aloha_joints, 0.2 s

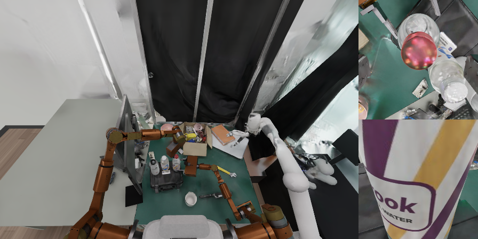R joints 119 -95 -94 -77 79 62 -68, 468 14 207, 19 96 -21, 98 -19 0, 84. L joints -41 85 31 -78 -141 67 61, 475 32 379, -1 0 -100, -78 62 0, 61. Camera -59 18 1329, 68 -1 -74, 0 -100 0
[-0.709, 1.477, 0.539, -1.363, -2.460, 1.168, 1.071, 0.73, 2.080, -1.657, -1.643, -1.353, 1.371, 1.090, -1.190, 1.00]

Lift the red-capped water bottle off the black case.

[-0.709, 1.478, 0.541, -1.367, -2.458, 1.162, 1.065, 0.71, 2.085, -1.659, -1.646, -1.350, 1.365, 1.088, -1.186, 1.00]
